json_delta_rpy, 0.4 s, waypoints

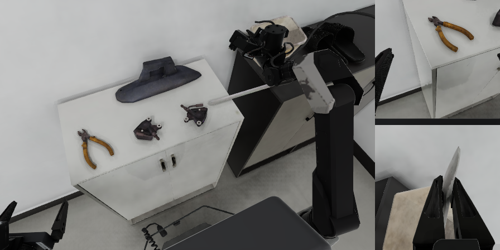R 604 -440 149, 96 -22 -17, 5 -48 88, 10. L 293 286 162, 90 -35 -26, -37 -93 0, 106. Camera 66 38 670, 47 -21 -86, -42 -91 0

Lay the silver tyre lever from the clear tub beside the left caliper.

{"right": {"position": {"x": -29.7, "y": 105.9, "z": 44.6}, "rotation": {"roll": -23.0, "pitch": 1.4, "yaw": 12.6}, "grip": 0.00}, "left": {"position": {"x": 0.1, "y": 0.0, "z": 0.0}}}
